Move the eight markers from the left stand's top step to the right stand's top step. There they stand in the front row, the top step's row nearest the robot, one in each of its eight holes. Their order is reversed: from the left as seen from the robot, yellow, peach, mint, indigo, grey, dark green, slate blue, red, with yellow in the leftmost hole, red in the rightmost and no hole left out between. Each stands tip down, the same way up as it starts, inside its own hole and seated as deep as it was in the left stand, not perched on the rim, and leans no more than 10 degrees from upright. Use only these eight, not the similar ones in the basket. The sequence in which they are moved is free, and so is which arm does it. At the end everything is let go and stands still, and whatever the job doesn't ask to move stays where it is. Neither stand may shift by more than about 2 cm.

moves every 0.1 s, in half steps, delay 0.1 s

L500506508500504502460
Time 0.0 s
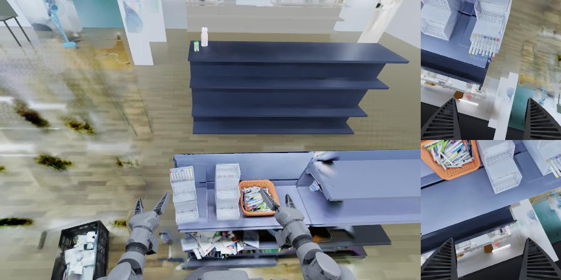C546 R573694360493536593405468505118e639709243 L442694354496534594405527487118e397699214

L499512516500508502460
L496522532500516506460
L494528544500522508460e494500508
L493540556498528510462e485500523
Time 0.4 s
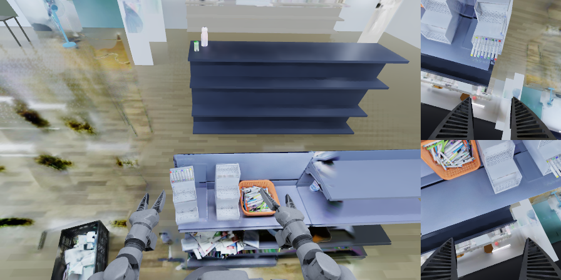C546 R573694360493536593405468505118e639709243 L443697359503534594403524495055e397700216

L491554566495532512485
L492558576495538514500
L494558582497542514500
L492560586497544514500
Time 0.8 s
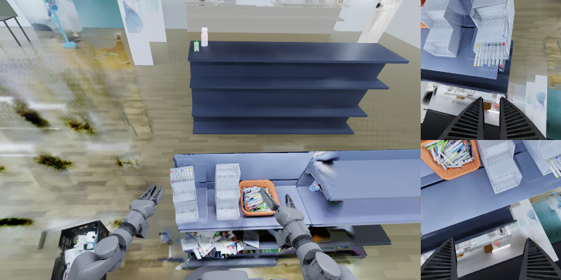C546 R573694360493536593405468505118e639709243 L441708374523537590403516519027e392700225

L492558588497544514500
L492556588497542516500
L496554588497542516500
L498546584497540514500
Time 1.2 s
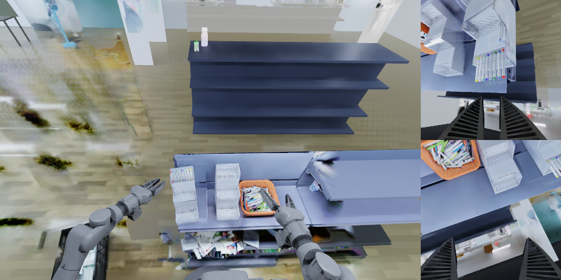C546 R573694360493536593405468505118e639709243 L440720389543542580410508544027e386698241

L496544580499538512500
L497540568500532510500
L497536558500526510500
L494484552508518508500
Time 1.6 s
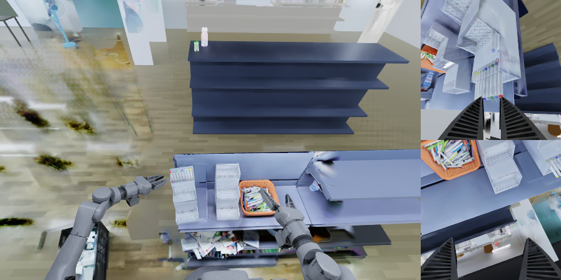C546 R573694360493536593405468505118e639709243 L439737403559550563425505567027e385689264

L496464550510516506500e497520564
L494458542510512504500e498512548
L496452534510508502500e498506532
L497446526512504503500e499500516
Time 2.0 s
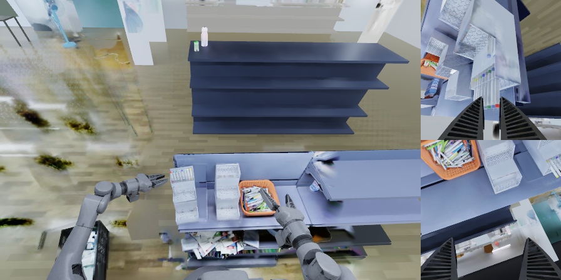C546 R573694360493536593405468505118e639709243 L439739407563552558431503572027e385691272

L497460516508502500500
L500490504
L500492502
L502492500
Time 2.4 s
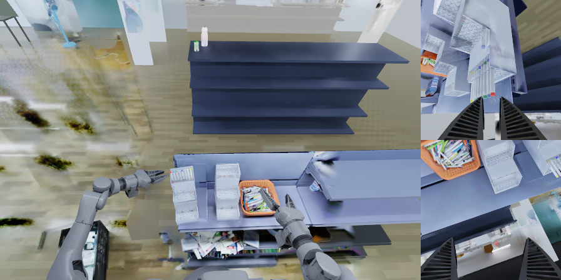C546 R573694360493536593405468505118e639709243 L438735410563551559431500573027e385690274

L502494500
hold
hold
hold
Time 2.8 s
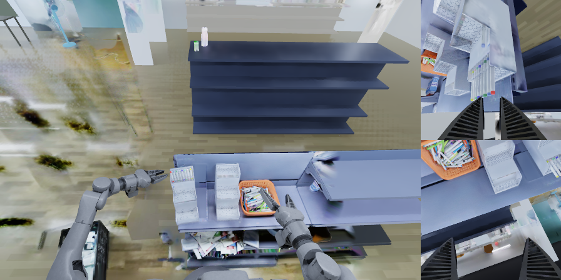C546 R573694360493536593405468505118e639709243 L438734410563550559432500573027e385690274

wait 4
L506512506
L511522515
L517524525e495538520
L525516529e495558524
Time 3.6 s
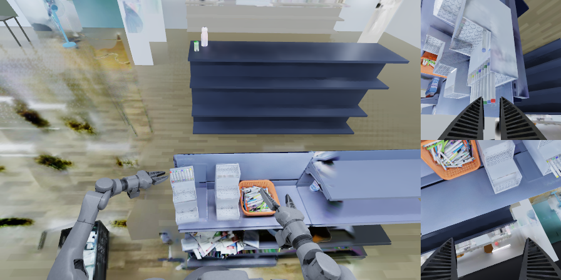C546 R573694360493536593405468505118e639709243 L439739411563551559432501573027e385692276

L527520523
L521520519
L511516513
L508510508e502540510
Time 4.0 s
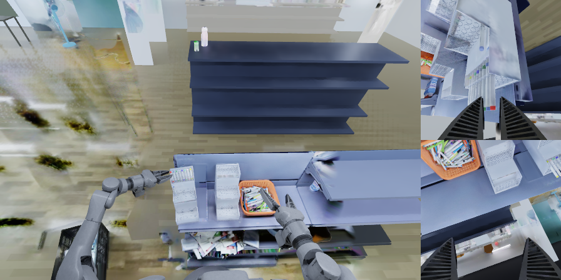C546 R573694360493536593405468505118e639709243 L444743415564549559432500573027e385700280

L502508504500500502487e502540508
L506506498500500500487
L502504500500500502486
L500506500498500502494
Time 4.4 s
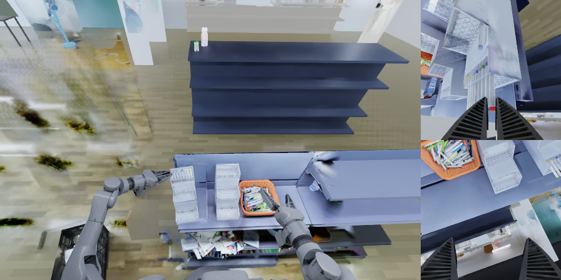C546 R573694360493536593405468505118e639709243 L445743416564549559432499573011e385705281

L498506500e502514504
L496506500e502514500
L500506500
L498506500
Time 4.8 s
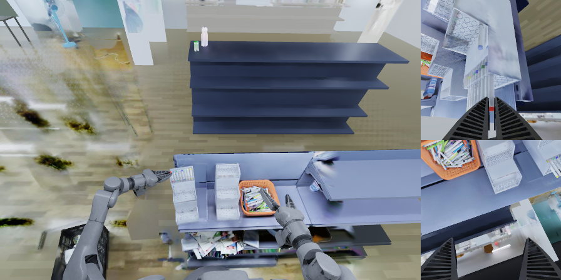C546 R573694360493536593405468505118e639709243 L445743416563550559432499573008e385706282

L500504498
L500504498
L498504500
L498504500
L498504500
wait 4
L498492500
L498480500
L500462500
L500448500
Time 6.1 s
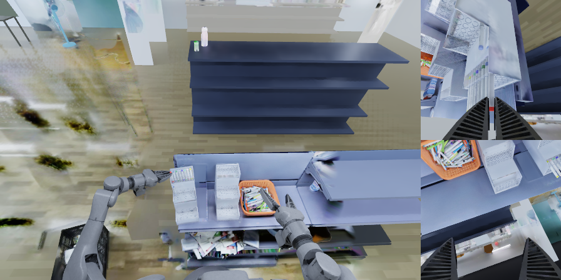C546 R573694360493536593405468505118e639709243 L444742416563551559432500573008e385705282

L502440500
L504438500
L506426498
L504418494
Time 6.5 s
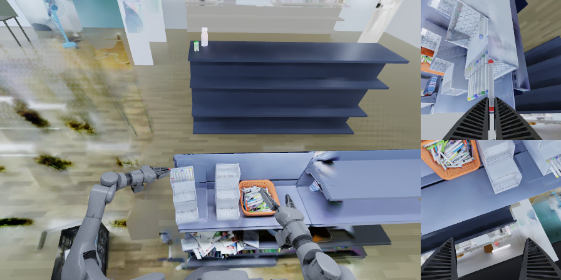C546 R573694360493536593405468505118e639709243 L444733416563551559432500573008e385702283

L509436476
L514458461
L534492466e499522484
L553510479e502534504
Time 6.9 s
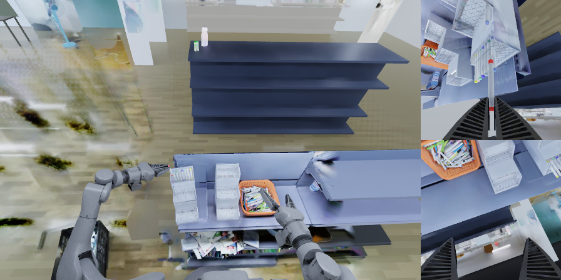C546 R573694360493536593405468505118e639709243 L446722411563550560432499573008e385699282

L592504500
L619492514502504498500
L641480521504508498500
L651472523506508498500e528514591
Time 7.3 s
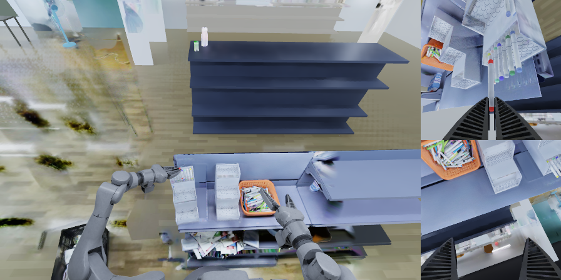C546 R573694360493536593405468505118e639709243 L463726412563552558432501573008e387705289

L657470522506508498500e535506596
L651468523506508498500
L655472519504508498500
L659476516504510496500e565502599
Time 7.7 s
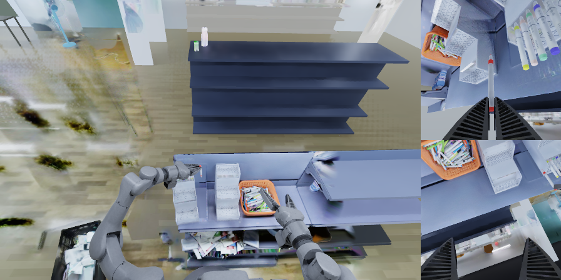C546 R573694360493536593405468505118e639709243 L492726416565552556435499576008e395709308

L660478514502510496500e568488589
L651468523504506496500
L651470525504504496500
L649482519502506496500
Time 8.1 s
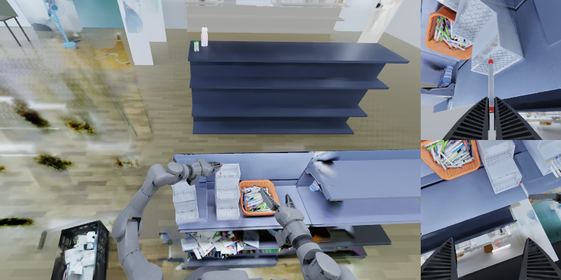C546 R573694360493536593405468505118e639709243 L522725420567552554438499578008e409709326

L621488522502504496500e562462551
L594486535e544452536
L554476537504500496500
L535478528
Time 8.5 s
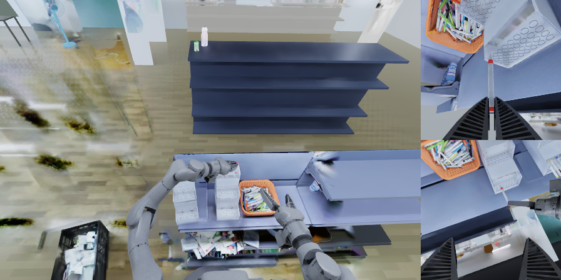C546 R573694360493536593405468505118e639709243 L543728424568552552440499580008e421705336

L517484513
L510484506
L506486504e496490500
L506486504
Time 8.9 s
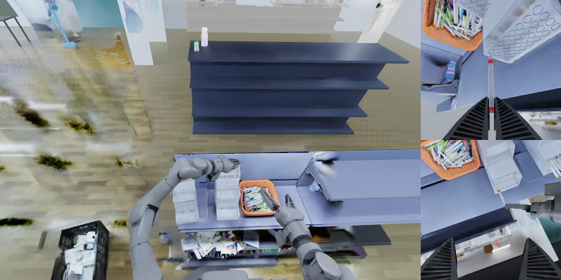C546 R573694360493536593405468505118e639709243 L546727426568551552440499580008e424703338

L502484504
L502486504
L504490502
L502494500
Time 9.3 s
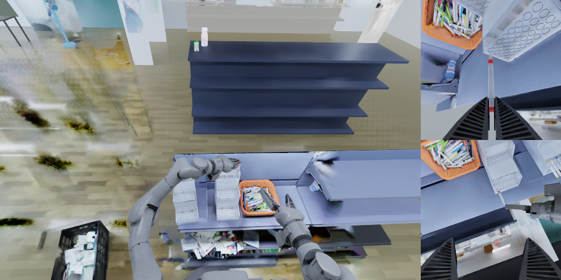C546 R573694360493536593405468505118e639709243 L546726427569551552440499580008e423702338

L502496500
hold
hold
hold
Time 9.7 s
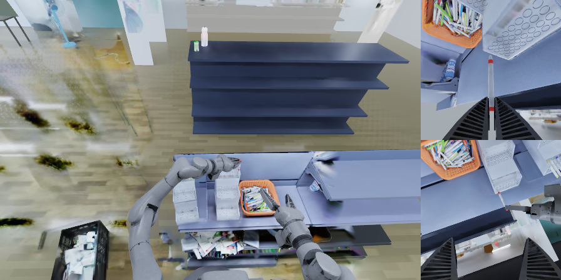C546 R573694360493536593405468505118e639709243 L546725427569550552440499580008e424701338

hold
L502506500498500504500
L502512500498500508500
L502522498500500508500
L500530498e494486500
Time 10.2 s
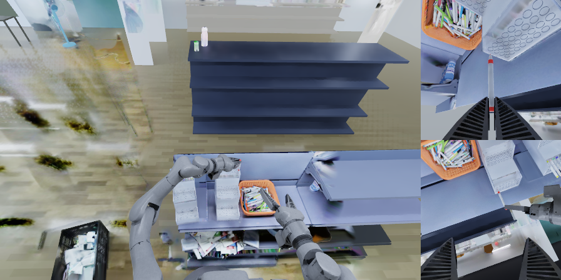C546 R573694360493536593405468505118e639709243 L547726427568552552440498580008e424700339

L498542500e488494495
L496534506
L498542502
L498550498
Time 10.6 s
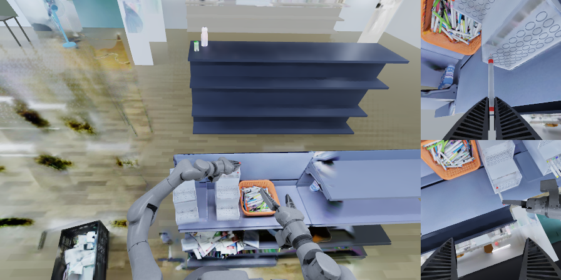C546 R573694360493536593405468505118e639709243 L547734427567553552440498580008e423700338

L500544498
L500538498
L500526498
L500516498
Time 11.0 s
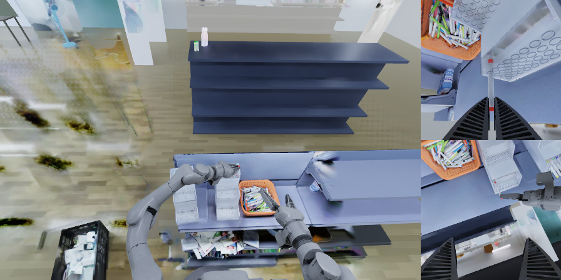C546 R573694360493536593405468505118e639709243 L547741427567553552440498580008e422704337

L502508498
L500506498
L500504498
L500502500
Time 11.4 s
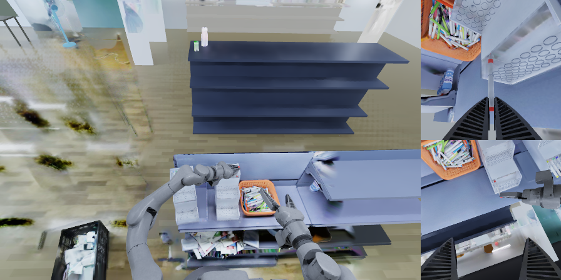C546 R573694360493536593405468505118e639709243 L547743427567553552440498580008e422705337

hold
hold
hold
hold
L500502498500500500521
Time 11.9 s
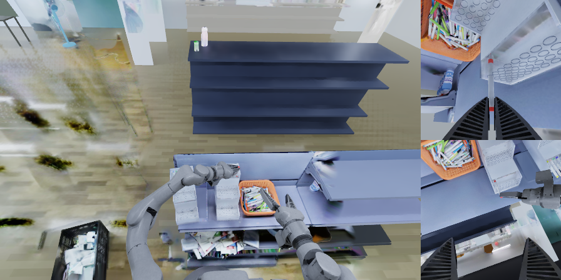C546 R573694360493536593405468505118e639709243 L547743427567553552440497580008e422705337

L500502498498500500521
L492494494498500500514
L483486487
L455474476
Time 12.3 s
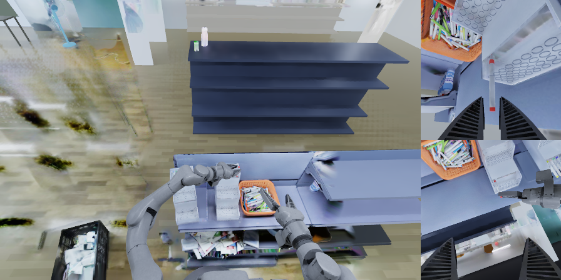C546 R573694360493536593405468505118e639709243 L546742426567553552440498580027e421705336

L434468465
L401480471
L379492480500496502500
L359500483
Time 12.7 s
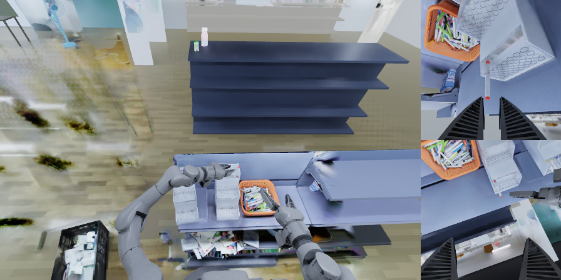C546 R573694360493536593405468505118e639709243 L535736421568552552440498580027e412703331

L351502481498494500500
L344498487500492498500
L344498487500490498500
L344502487500490500500
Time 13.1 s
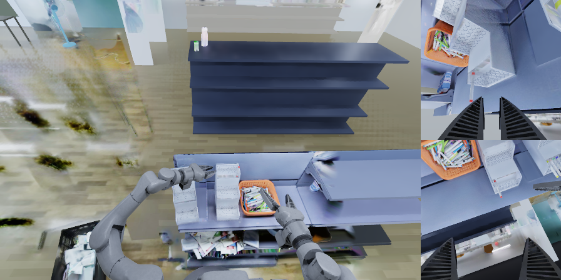C546 R573694360493536593405468505118e639709243 L505734417567552554438499578027e394699310

L344504487500490500500
L344506487500492498500e469474392
L342508488500492498500e481472401
L351532485496492500500
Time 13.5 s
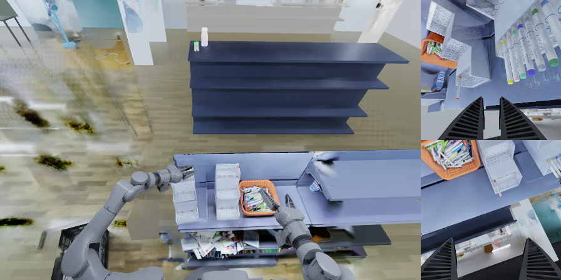C546 R573694360493536593405468505118e639709243 L476731414565549558434498575027e386693289

L356530487496494502500
L376518492
L402542487492496500500
L438536489492498498500
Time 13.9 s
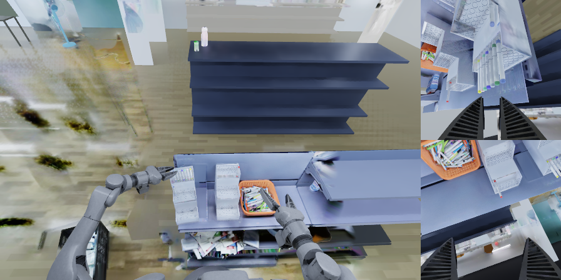C546 R573694360493536593405468505118e639709243 L450731413563549560432497574027e385689278

L460526494
L480506499e496524498
L492500502e496524498
L500506498
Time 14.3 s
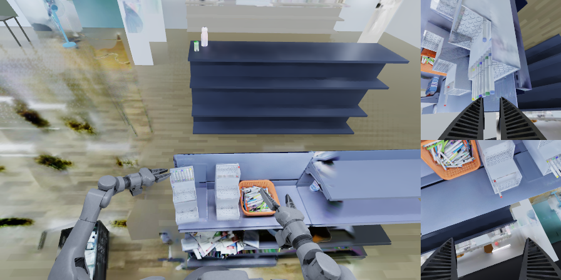C546 R573694360493536593405468505118e639709243 L443734412563550559432499573027e385691277

L500504498
hold
hold
hold
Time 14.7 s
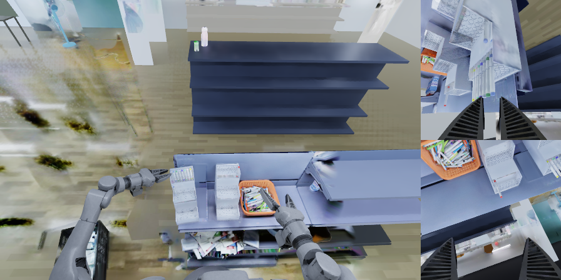C546 R573694360493536593405468505118e639709243 L443735412563550559432500573027e385693277

hold
L504510506
L509520512
L517524521
L523522523e501560524
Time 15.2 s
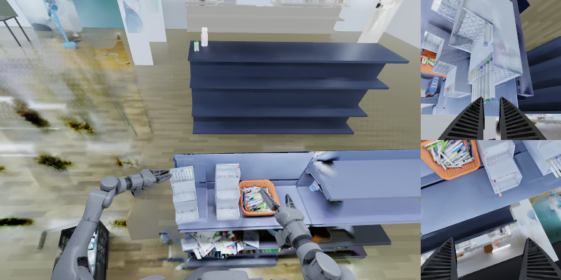C546 R573694360493536593405468505118e639709243 L444739413563551559432501573027e385695279

L521518521e501564522
L525518513
L518512509
L510506506
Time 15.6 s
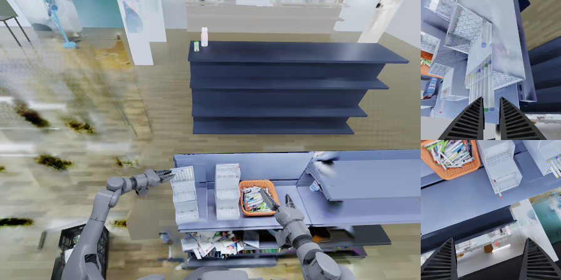C546 R573694360493536593405468505118e639709243 L448743416563550559432500573027e385704282

L504500504502500502488e502522504
L502500502502500502488e502522502
L508500498500500498485
L504502498500500498493
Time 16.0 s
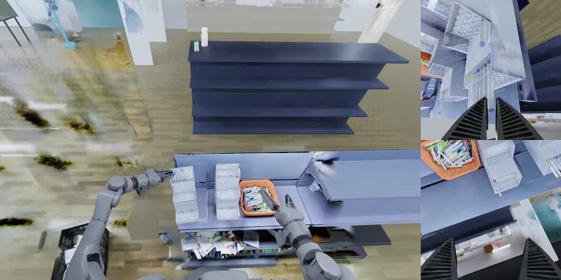C546 R573694360493536593405468505118e639709243 L448743417563550559432499573011e385707283

hold
hold
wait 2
L502488500
L500478500
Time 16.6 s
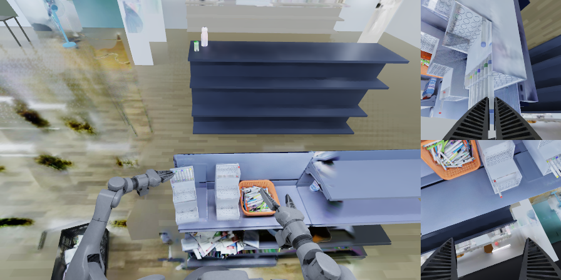C546 R573694360493536593405468505118e639709243 L448743417563550560432499573008e385707283

L500464500
L500456500
L502450500
L502448500
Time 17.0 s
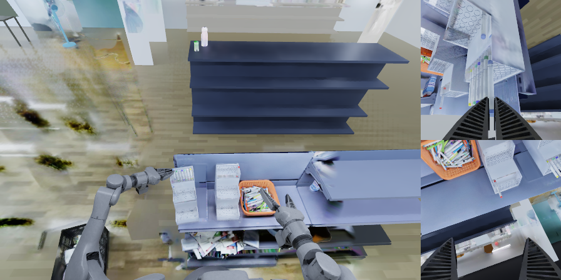C546 R573694360493536593405468505118e639709243 L448737417563550560431499573008e385705284

L502436498
L500426496
L503438480
L506456466
